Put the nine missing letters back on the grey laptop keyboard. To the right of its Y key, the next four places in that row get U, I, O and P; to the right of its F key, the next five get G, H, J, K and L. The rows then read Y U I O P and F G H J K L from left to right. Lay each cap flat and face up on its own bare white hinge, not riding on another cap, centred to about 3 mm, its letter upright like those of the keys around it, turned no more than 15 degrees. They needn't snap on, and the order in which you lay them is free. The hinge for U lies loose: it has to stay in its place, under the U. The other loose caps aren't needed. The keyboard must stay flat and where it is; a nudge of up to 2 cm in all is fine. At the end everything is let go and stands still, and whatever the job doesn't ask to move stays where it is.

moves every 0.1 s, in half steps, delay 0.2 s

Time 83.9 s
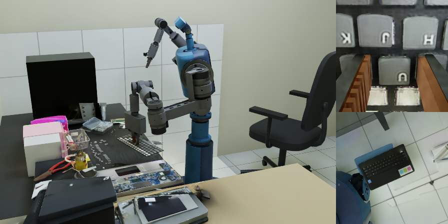C520 R461643866463593493505509599068 L455703687500600500564500423023 E500547

L506460510500500500540
L512446520500500500540
L514432528500500500522
L516422530500500500506
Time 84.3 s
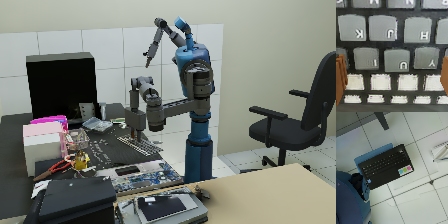C520 R461643866463593493505509599068 L455697688500600500564500423054 E500547

L516432526
L514440524
L508468514
L502494502
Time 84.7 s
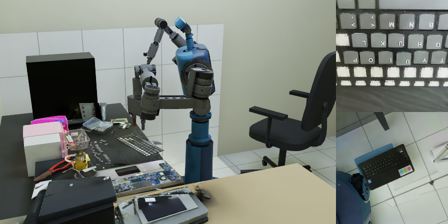C520 R461643866463593493505509599068 L459682694500600500564500423068 E500547

hold
hold
hold
hold
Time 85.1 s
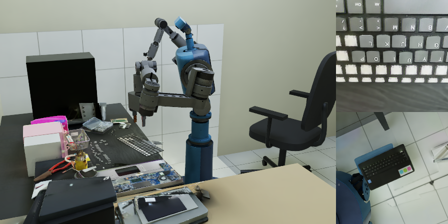C520 R461643866463593493505509599068 L459679695500600500564500423068 E500547

hold
hold
hold
hold
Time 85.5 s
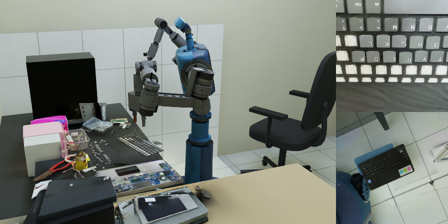C520 R461643866463593493505509599068 L459679695500600500564500423068 E500547

hold
hold
hold
hold
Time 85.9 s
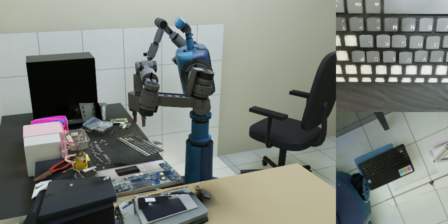C520 R461643866463593493505509599068 L459679695500600500564500423068 E500547

done
